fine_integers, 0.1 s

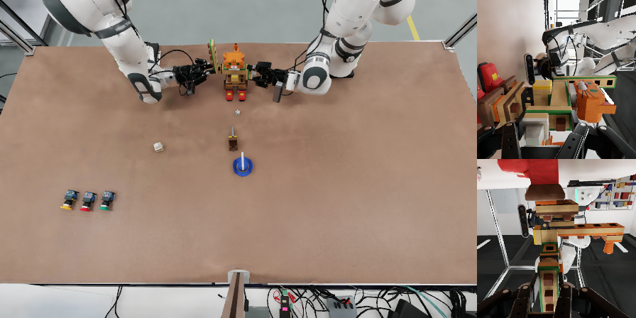R 123 -106 159, 4 96 28, -100 4 2, 31. L 133 54 142, -25 -97 0, 1 -1 100, 63. Camera 826 28 928, -33 -2 -94, 0 100 -2
12308,-10645,15872,-9664,10236,13108,3079,13308,5355,14164,15681,-1868,-2036,6322

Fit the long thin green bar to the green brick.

12315,-10345,15871,-9709,10228,13124,25,13304,5355,14163,15679,-1856,-2044,2313
